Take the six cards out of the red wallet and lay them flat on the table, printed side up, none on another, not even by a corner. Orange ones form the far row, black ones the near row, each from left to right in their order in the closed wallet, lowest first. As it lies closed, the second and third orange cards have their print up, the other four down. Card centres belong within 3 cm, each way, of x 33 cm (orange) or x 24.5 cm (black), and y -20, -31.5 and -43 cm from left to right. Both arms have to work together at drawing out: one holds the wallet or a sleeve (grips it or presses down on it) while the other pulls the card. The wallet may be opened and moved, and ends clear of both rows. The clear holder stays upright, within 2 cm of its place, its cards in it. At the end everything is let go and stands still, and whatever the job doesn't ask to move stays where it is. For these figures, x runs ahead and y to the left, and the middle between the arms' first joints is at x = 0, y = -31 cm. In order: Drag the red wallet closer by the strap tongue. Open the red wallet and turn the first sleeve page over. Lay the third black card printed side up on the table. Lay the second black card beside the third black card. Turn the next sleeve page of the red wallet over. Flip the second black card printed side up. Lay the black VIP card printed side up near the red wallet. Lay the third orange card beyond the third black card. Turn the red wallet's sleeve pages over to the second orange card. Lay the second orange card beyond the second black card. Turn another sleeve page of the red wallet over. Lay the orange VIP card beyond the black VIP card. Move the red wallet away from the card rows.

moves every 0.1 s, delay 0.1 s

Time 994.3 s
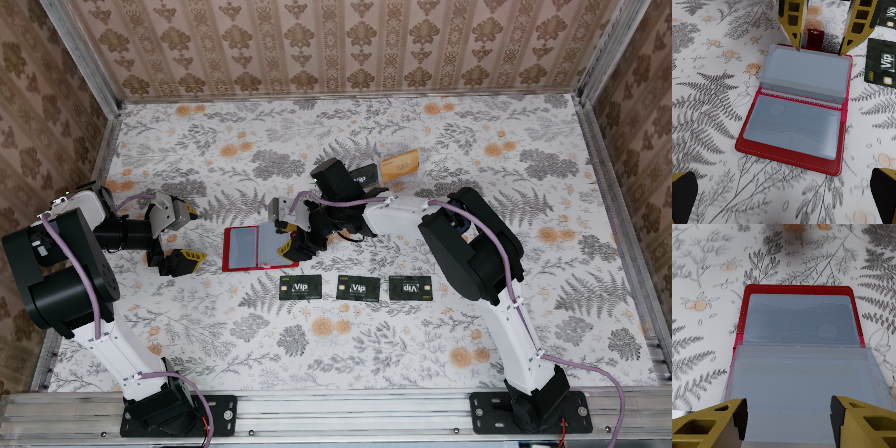C560 R465730373417556494493501600044 L428719372579555526532499405094

R489502506500504504500
R488502506500504505500
R487503504499503504500
R488505503498503503500
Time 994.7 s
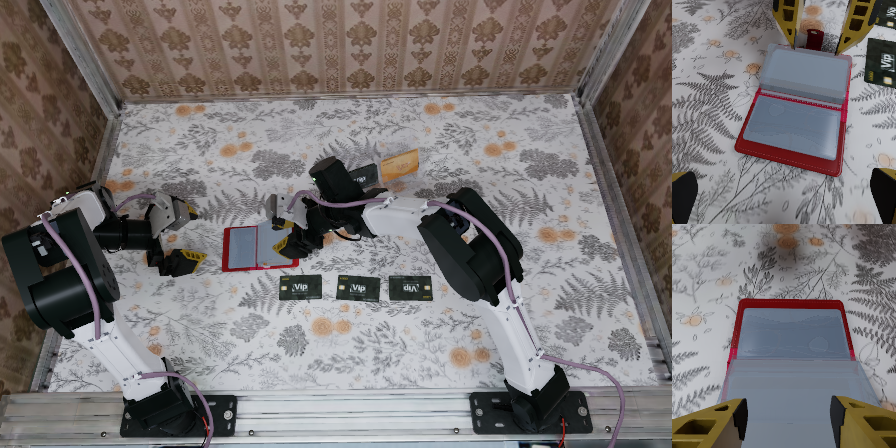C560 R462727374415553496495499600044 L428720372579555526532499405094

R491508502497502502500
R493508503497502501500
R494507503498502501500
R495506503
